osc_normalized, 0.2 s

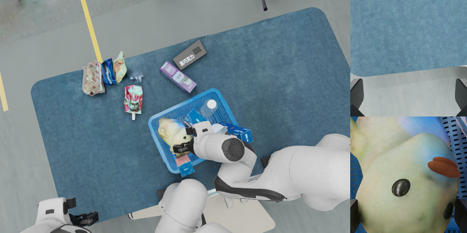R 223 156 136, 19 35 -92, -1 -93 -36, 85. L 96 563 316, 0 0 -100, -14 -99 0, 85. Camera 204 208 1158, 14 -4 -99, -29 -96 0

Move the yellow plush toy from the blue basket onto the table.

[-0.001, 0.004, -0.005, 0.000, 0.000, 0.000, -1.00, 0.000, 0.000, 0.000, 0.000, 0.000, 0.000, -1.00]
